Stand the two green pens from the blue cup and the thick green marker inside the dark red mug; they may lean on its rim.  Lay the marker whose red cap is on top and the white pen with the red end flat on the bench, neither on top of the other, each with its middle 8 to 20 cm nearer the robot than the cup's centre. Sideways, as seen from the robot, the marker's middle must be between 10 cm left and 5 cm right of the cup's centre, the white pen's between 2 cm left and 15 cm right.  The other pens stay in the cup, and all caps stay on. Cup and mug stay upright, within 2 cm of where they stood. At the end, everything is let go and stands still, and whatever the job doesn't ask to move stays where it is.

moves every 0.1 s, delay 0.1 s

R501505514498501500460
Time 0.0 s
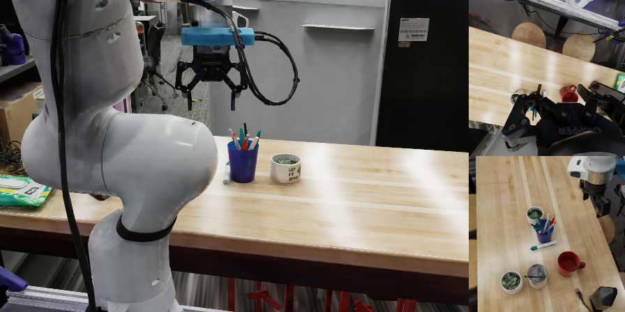C523 R487576487500599489400499492087e462476383

R502509528496501500460
R503513542494502500460
R503516552493503500460
R503518557492503500467
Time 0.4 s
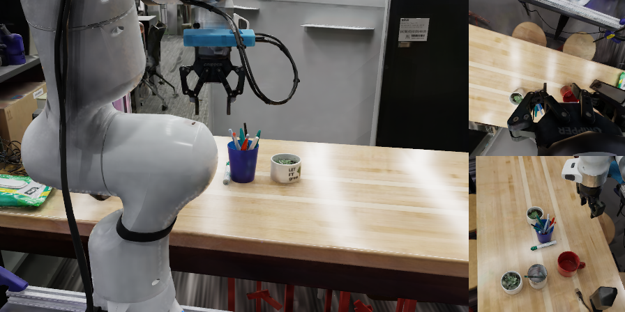C523 R488578494500599486400499493054e463476391

R501513545493503500477
R501512545493503500487
R501510544492503500500
R501509548492503500500
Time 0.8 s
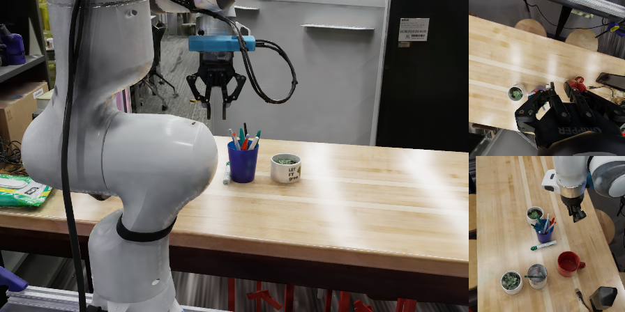C523 R489584506500598482400499494031e466478408

R500507539493503500500
R500509541492503500500
R501511543492504500500
R501511548491504500500
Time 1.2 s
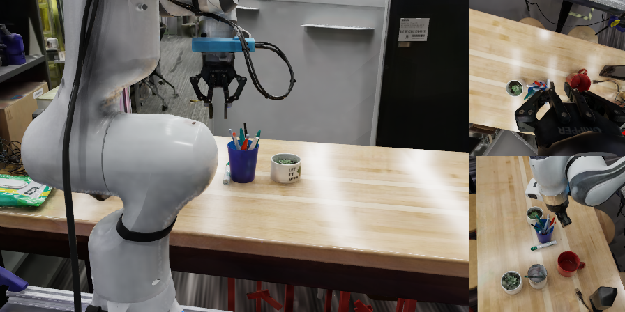C523 R490587516500597477400499495031e468482420

R501509540493503500500
R501514541492503500500
R502517541492503500500
R503520545492504500500
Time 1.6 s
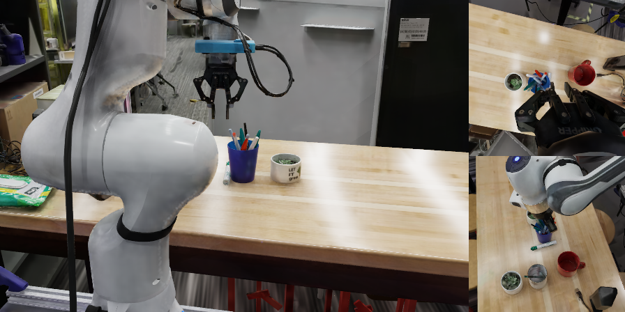C523 R491591528500596471400499497031e470491435

R505527545491504500500
R506532544491504500500
R506536542491504500500
R504528533493503500500
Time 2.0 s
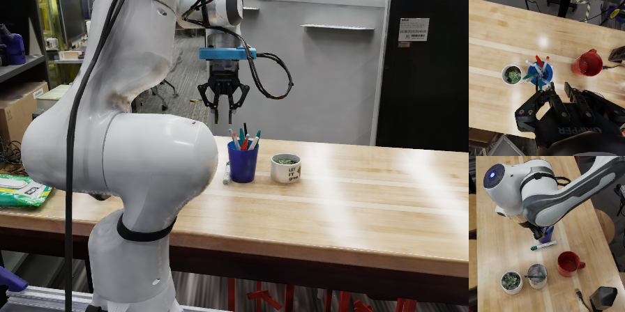C523 R493600538499594465400499499031e472502448

R505528530493503500500
R505525527494504500500
R505524525494504499500
R505523523495504499500
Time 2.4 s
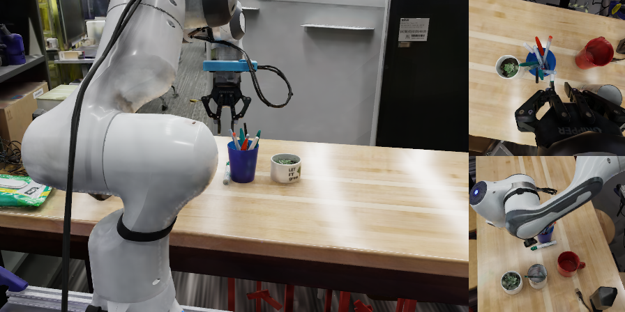C523 R494608545499591459400499501031e473516458

R505518518496503500500
R504515514496503500500
R503512509496503500500
R503510507497503500500
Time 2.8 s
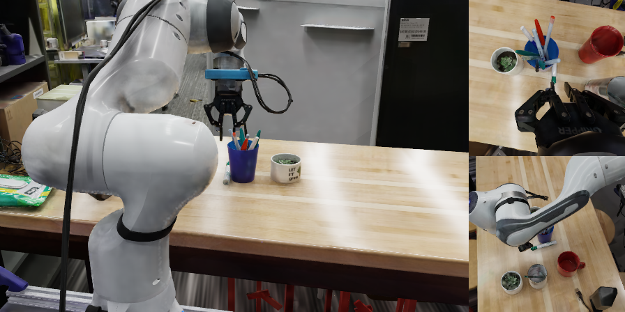C523 R495614548499590457400500502031e474525463

R502510505497503500500
R502509504498503500500
R502508503498503500500
R501508503497503500500
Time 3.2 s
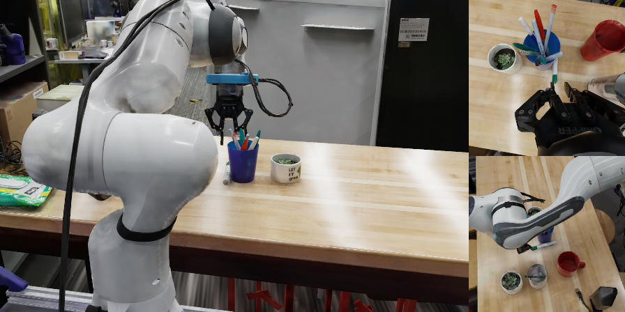C523 R495617549499589455400500502031e475531465

R501505502497503500500
R501503502
R501502502
hold
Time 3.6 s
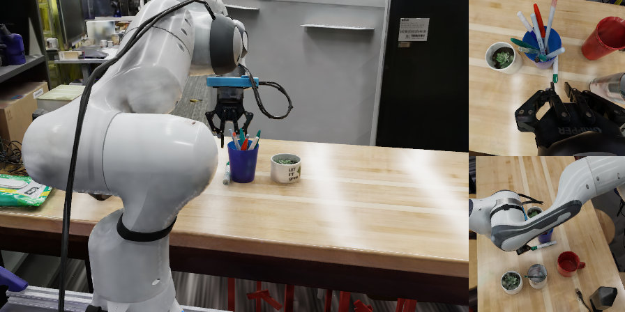C523 R495620549498588453400500503031e475536467

hold
R500498500
hold
hold
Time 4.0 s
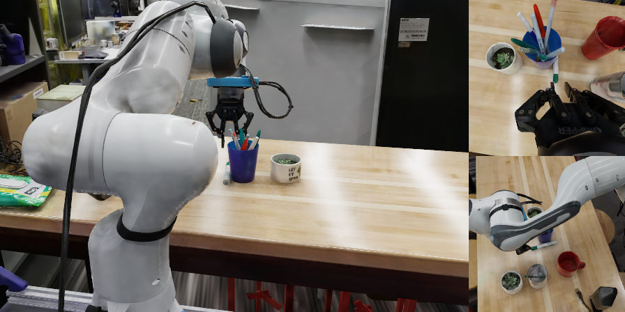C523 R496619549498588453400500504031e475537467

hold
hold
hold
hold
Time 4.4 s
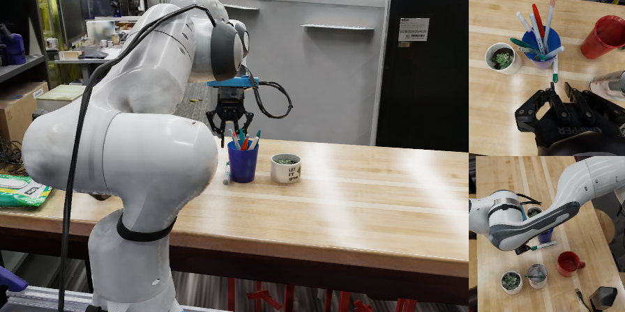C523 R495619550497588453400500505031e476539467

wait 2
R500505495
R501511491
R501518487
R501521485
R500519485
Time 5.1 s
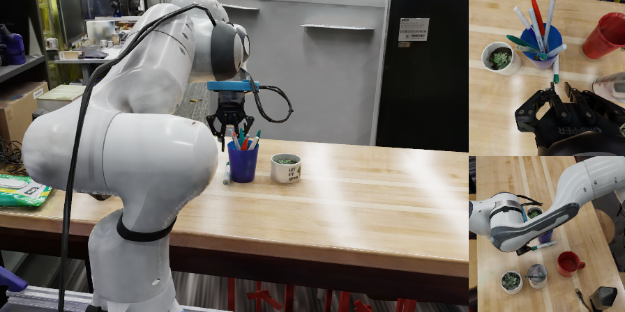C523 R496623548497588452400500505031e476538467

R499511487
R499507488
R498505489
R498505490
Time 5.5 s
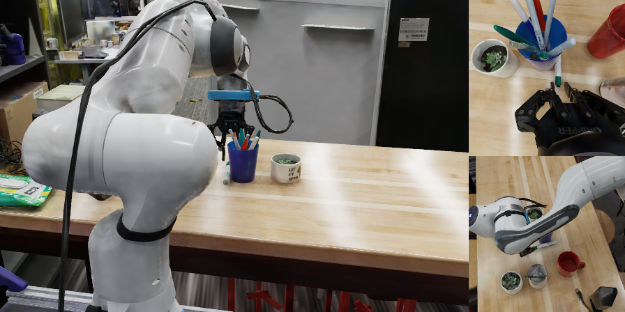C523 R496628546497587451400500505031e476536467

R498506490
R498506490
R498506491
R498506491
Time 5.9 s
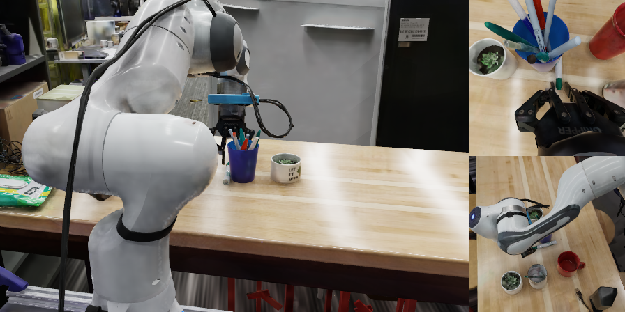C523 R496630544497587451400500506031e476534466

R498503493
R498501494
R499500495502500500494
R499499495502500500494
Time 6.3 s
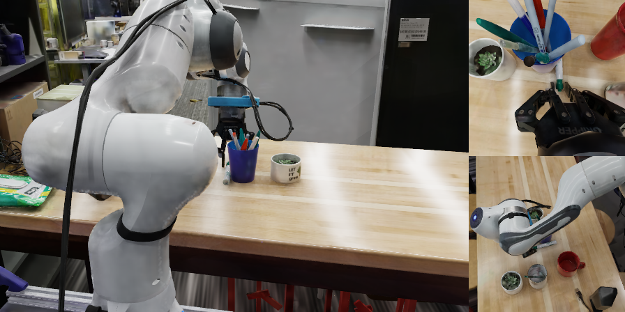C523 R496631543497587451400500506029e475533466

R498500496
R498500496
R497500494
R497502491
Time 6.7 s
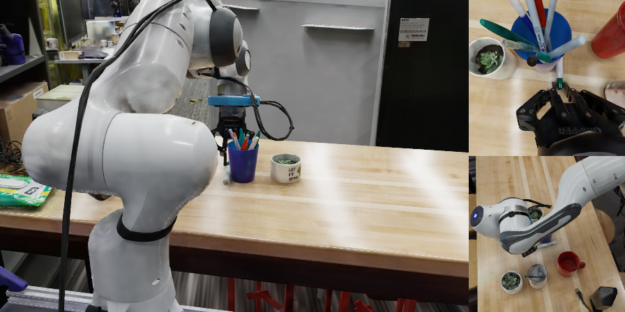C523 R496631545497589454400500506025e475531465

R497505490
R497506492
R497506495
R498504499
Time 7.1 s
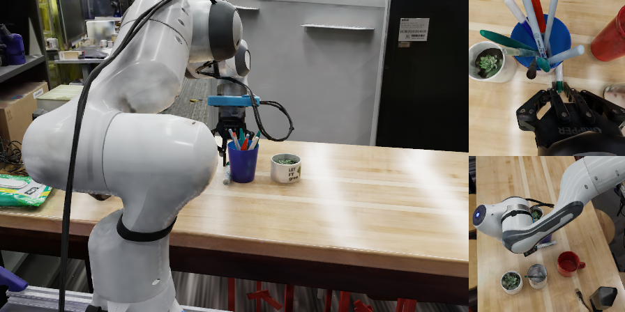C523 R496631542497588453400500506025e475529464

R499501501500500500475
R500500502500500500475
R501500502500500500478
R501500502500500500482
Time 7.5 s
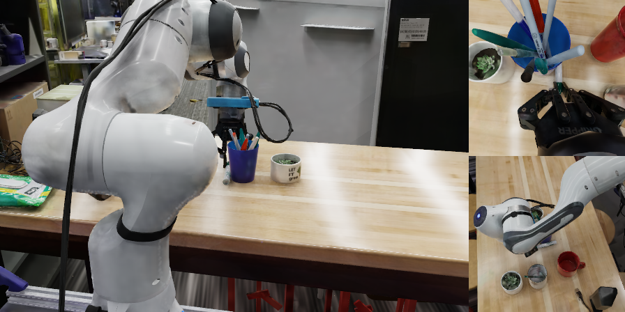C523 R495631542497588453400499506018e475529464

R501500502500500499482
R501500502500500499482
R501500502
R501500502
R501500502
R501500502
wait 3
R502501500
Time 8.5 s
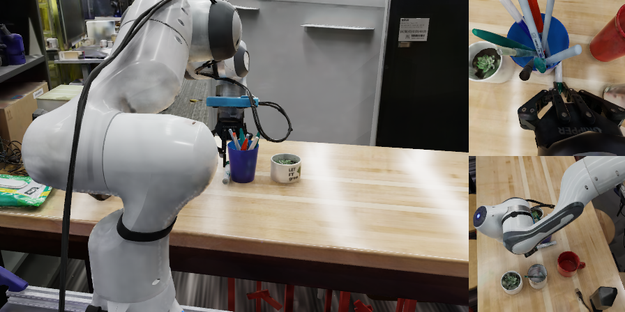C523 R495631542497588453400500506018e475529464

R502502500
R502502500
R502501499
hold
R496493500500499500490
R492486502
R484471500503498501490
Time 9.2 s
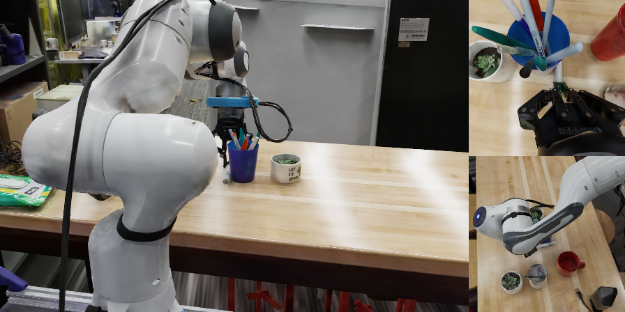C523 R495631543498589454400500505018e475528464

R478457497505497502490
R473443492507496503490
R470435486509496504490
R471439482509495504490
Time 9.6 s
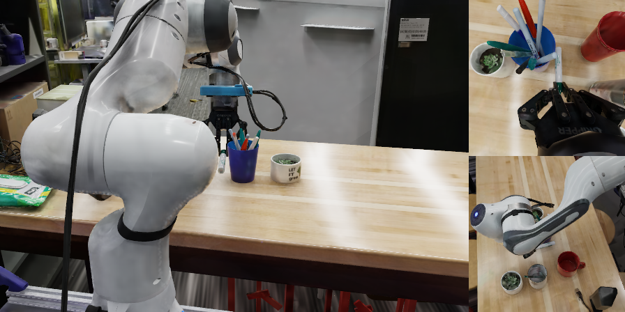C523 R490619546499591459400500502018e472521461

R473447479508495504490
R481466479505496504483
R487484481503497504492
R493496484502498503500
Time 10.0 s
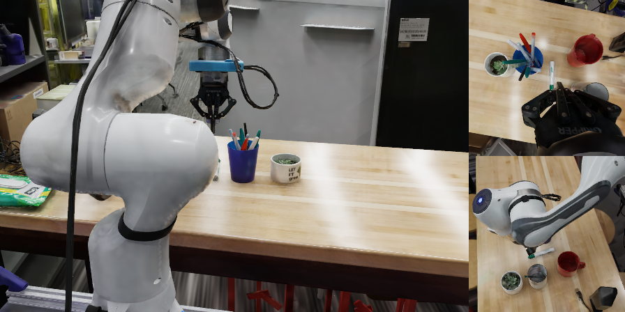C523 R484606544499593464400499500000e470510455

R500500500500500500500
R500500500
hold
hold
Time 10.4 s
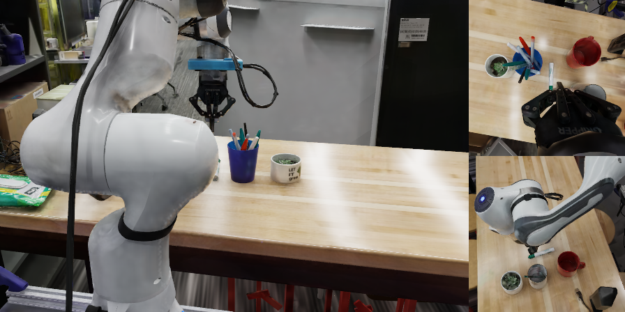C523 R484605543499593464400499500000e470508454

hold
hold
R502508505498500500529
R503516512497500501529
R505527520494500501526
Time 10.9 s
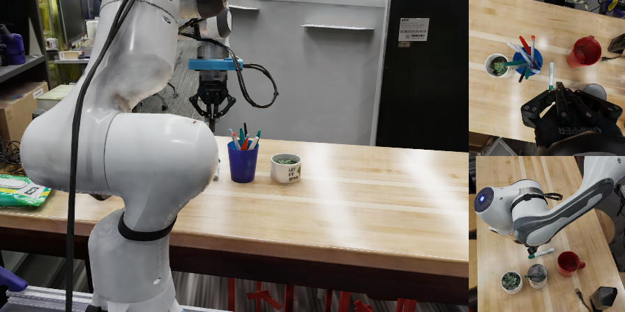C523 R485606544499593464400499500013e470512456

R507536526493500502517
R506532525494500502507
R506535523495500502500
R505533519496500503500
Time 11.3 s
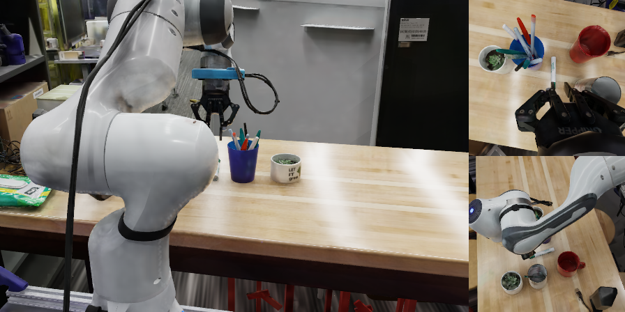C523 R486614549499591458400499500029e471523462

R504524515497500503500
R504522508498500503500
R503519502
R502516498
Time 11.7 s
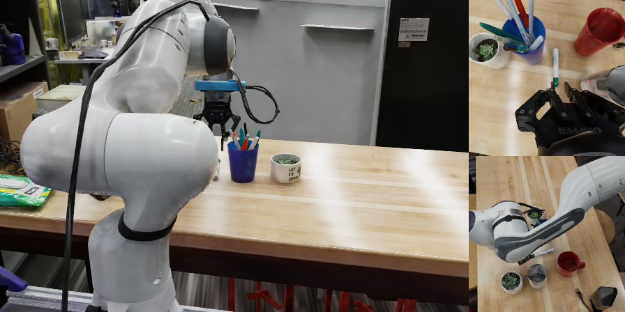C523 R487624552499589455400499500029e472536467

R501510497
R501508498
R501509497502499502500
R501510496502499502500
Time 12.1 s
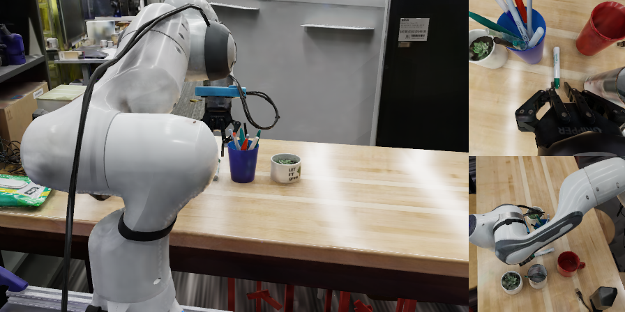C523 R487626551498589454400498501029e472538468

R501511495502499502500
R501508494
R500505493
R500503493
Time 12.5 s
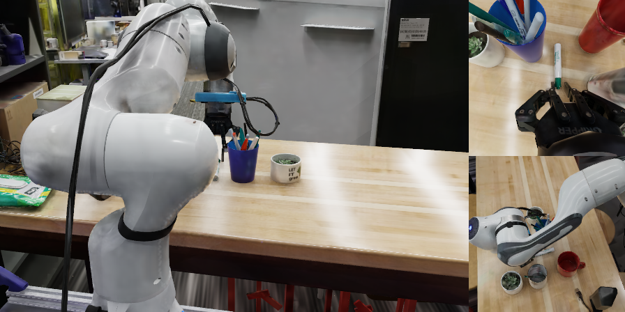C523 R487630551498589454400499500029e472538468

R500500494
R500498494
R501498495
R501498495
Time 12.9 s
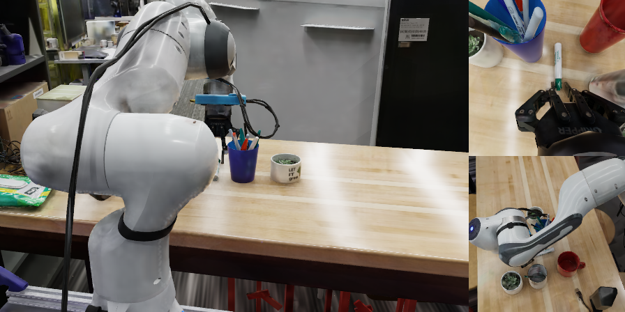C523 R487631550498589454400499500029e472537467

R501498496
R501498496
R500498494
R500500493
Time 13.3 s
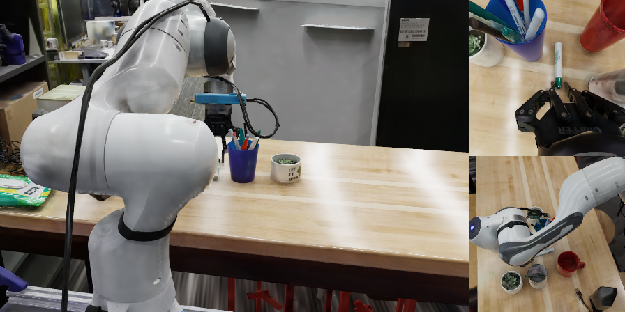C523 R487630551499590456400498500029e472535467

R499502493
R498504495
R497504497
R497503500499501502471
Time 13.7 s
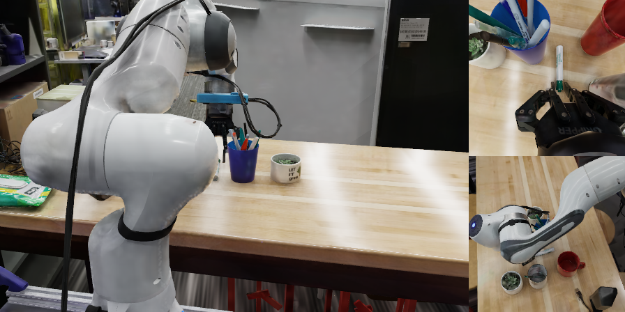C523 R488630549498589455400498499029e472533466

R497501501500501501471
R498500502500501501474
R499500502500500500482
R499500502500500500482
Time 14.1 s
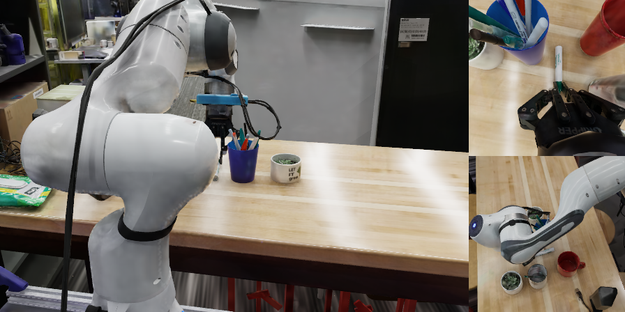C523 R487631549497589455400497500018e473533466

R500500502500500500482
R500500502
R500500502
hold
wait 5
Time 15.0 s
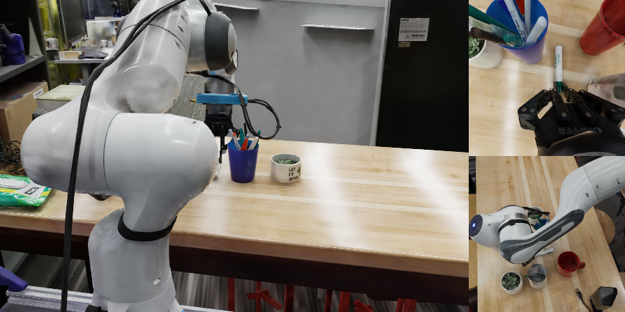C523 R487631549497590456400496500018e473533466

hold
R500493499
R499487499
R497477498
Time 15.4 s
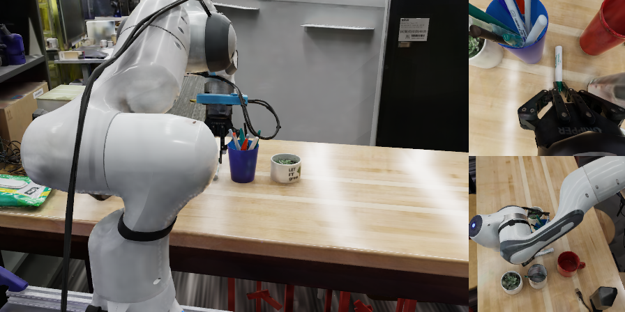C523 R487630549497589455400496500018e473533466

R495469496
R491459490504499501490
R487451484507498502490
R482444475511496504490
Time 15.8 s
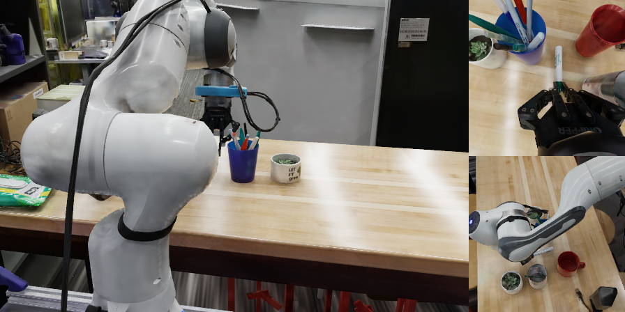C523 R486624550497590457400496499018e472530465

R478441467514495505490
R478445461515494505490
R480452457514495505490
R486470461510496503490
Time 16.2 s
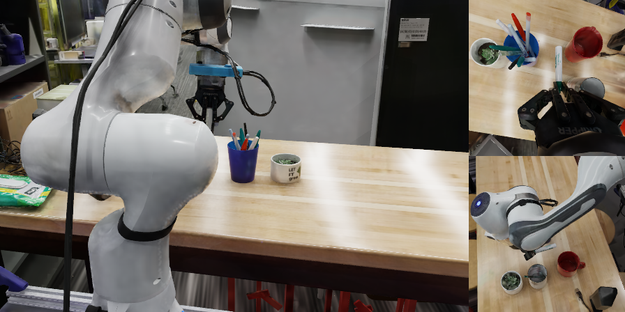C523 R480606547494595469401492493018e470510455

R492485467506498502490
R496498476503498501490
R498504483
R498505488
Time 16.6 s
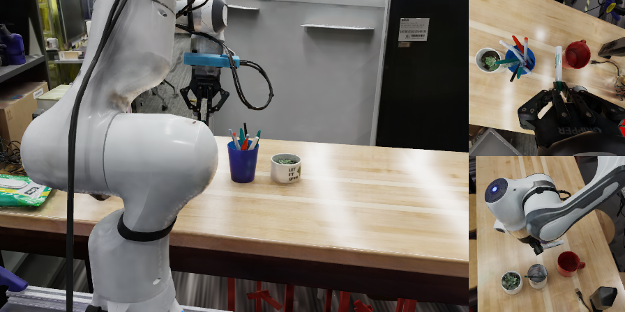C523 R478601542494596472401492492018e469500447

R499503491
R498501490
R498501489
R498503490
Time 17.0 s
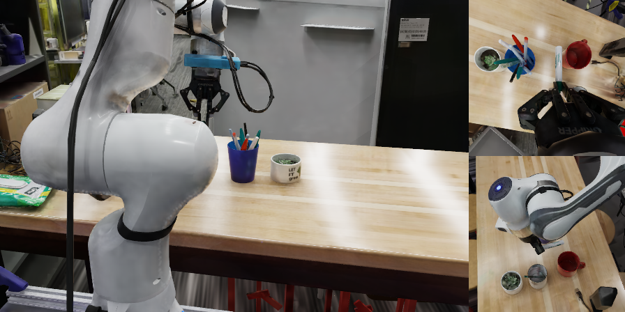C523 R478601541494597475401491491018e469498445

R499505493
R499505497
R500504500
R500502502
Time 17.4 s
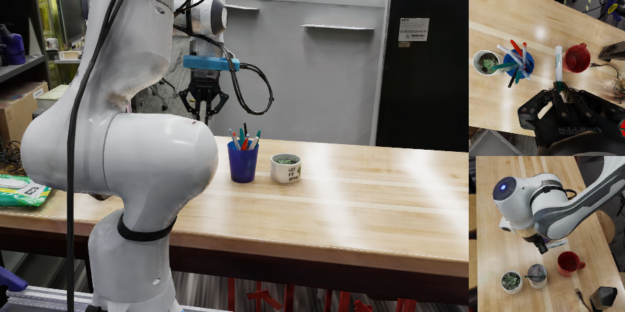C523 R478602539494596474401491490018e469497443

R500500503
R500500503
R501500503
R501500503
R501500503
R500500503
R500500503
R500500503
R500501502
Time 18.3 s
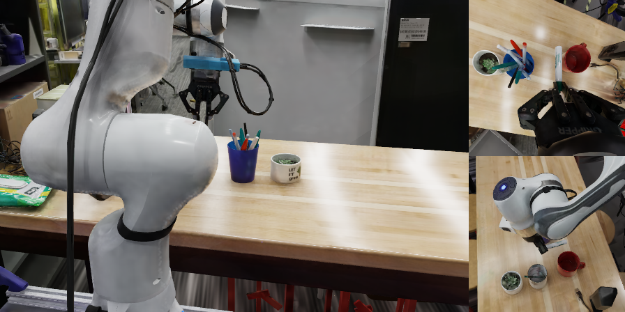C523 R478602539494596474401491490018e469497443

R500502501
hold
hold
hold
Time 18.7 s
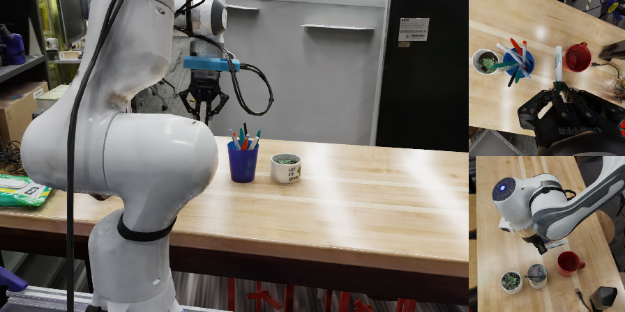C523 R478602539494596474401491491018e469497444

hold
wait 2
R496495496503497502490
R492492494507494503490
R488487490513490505490
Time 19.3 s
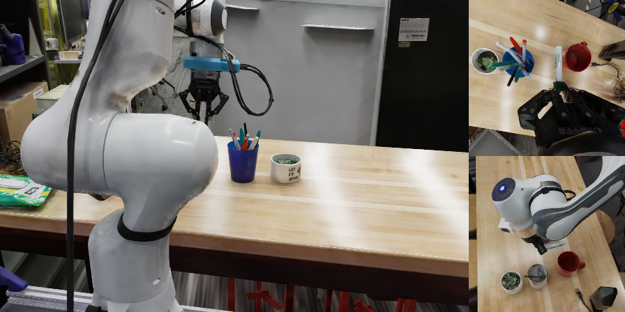C523 R477602540493597475401490489018e469497443

R484483484517487506490
R482480477519485507490
R482478472520484507490
R482478470521483506490
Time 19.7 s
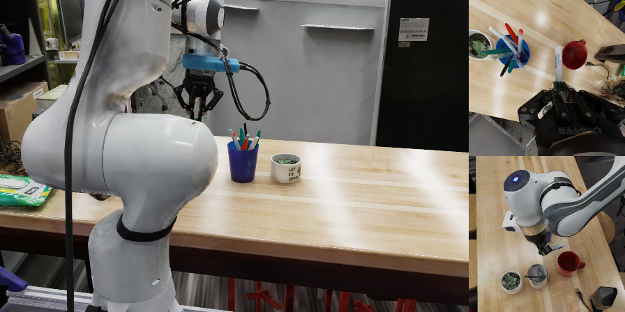C523 R471598540487599490405485473018e468490435

R483480469521483506490
R482481469521483506490
R483482469521483506490
R483482470521484505490
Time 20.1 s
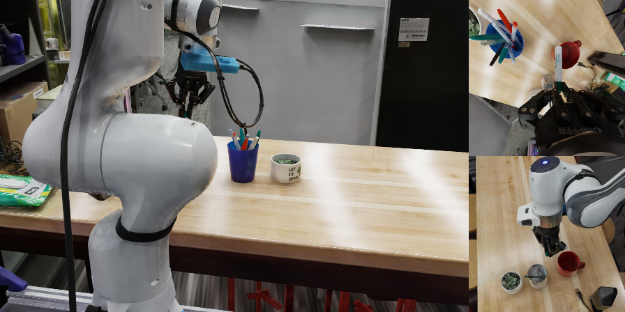C523 R466592537480598505412484456018e466484423

R483483471521484505490
R482483473521484505490
R482484474521484505490
R482486476521484504490
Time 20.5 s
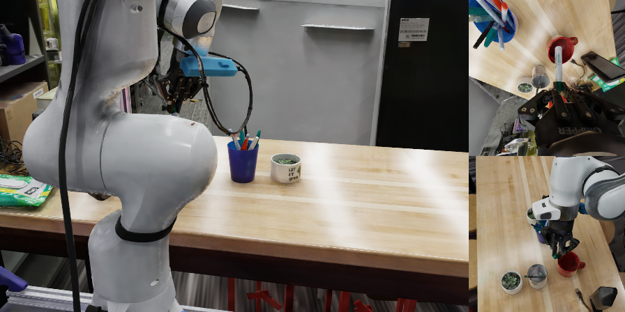C523 R458586532467592521424487437018e464479411

R482488477521485504490
R485500479518487502490
R489511481515490501490
R497529483510494499490
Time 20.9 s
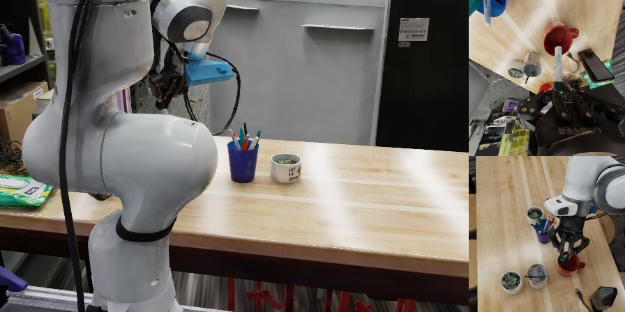C523 R453584530458585531433494426018e462477405

R503538485506497498490
R506537488503499497490
R508535490502500497490
R508531493501501497490
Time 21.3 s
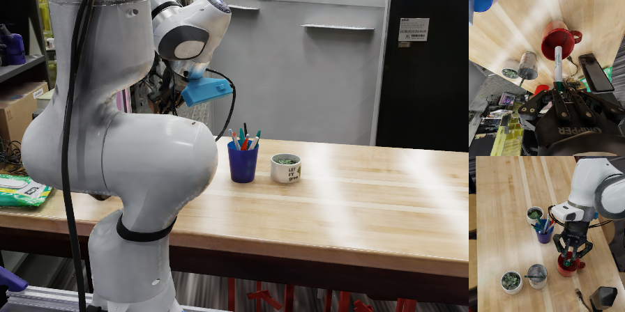C523 R451592527456583534437498422018e462478406

R508527493501501497490
R507523493501501497490
R507519494501501497490
R507516493501501497490
